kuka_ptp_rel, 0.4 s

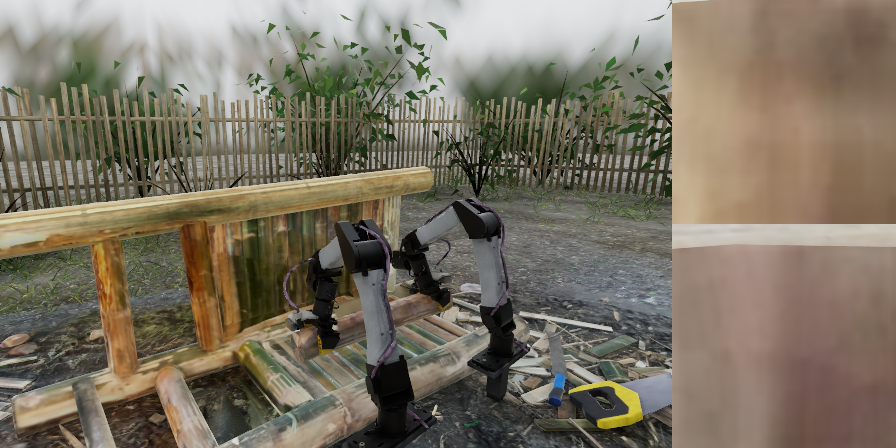R joints 0 104 67 -64 19 98, 274 -282 210, -18 -32 -93, -98 13 14, 84. L joints -15 113 77 -60 -16 -98, 336 183 200, -1 28 -96, 99 -13 -4, 83. Camera -466 773 781, 75 -62 -22, -64 -77 0

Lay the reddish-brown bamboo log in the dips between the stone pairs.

R: PTP_REL {A1 -0.71, A2 6.32, A3 8.56, A4 2.86, A5 0.68, A6 -0.71}
R: GRIP(59.9)
L: PTP_REL {A1 0.45, A2 6.31, A3 8.82, A4 2.70, A5 -1.01, A6 0.94}
L: GRIP(59.7)
